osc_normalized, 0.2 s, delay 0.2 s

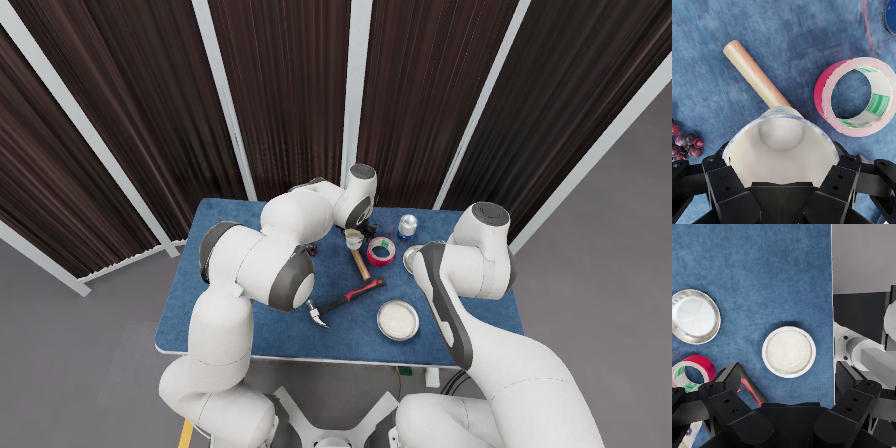R 326 -251 302, 0 0 -100, -100 2 0, 85. L 573 -16 123, 0 0 -100, -25 -97 0, 68. Camera -94 16 1158, 57 3 -82, 9 -100 3

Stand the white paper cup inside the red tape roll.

[0.000, 0.000, 0.000, 0.000, 0.000, 0.000, -1.00, 0.052, -0.233, -0.042, -0.003, 0.008, 0.021, -0.60]
